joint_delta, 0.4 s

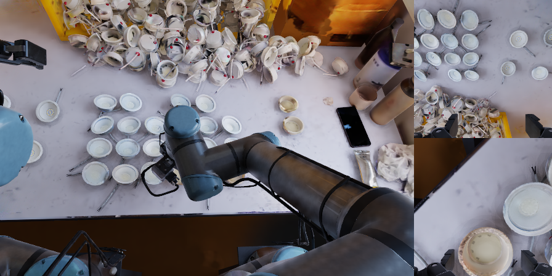R joints 108 -90 139 -139 -90 64, 298 -2 33, 0 0 -100, 71 70 0, 88. L joints 73 -125 112 -103 -81 -15, 379 307 416, 47 2 -88, -1 100 2, 88. Camera 1 3 861, 44 -10 -89, -5 -100 8

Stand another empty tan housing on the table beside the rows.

R498527512465501498460
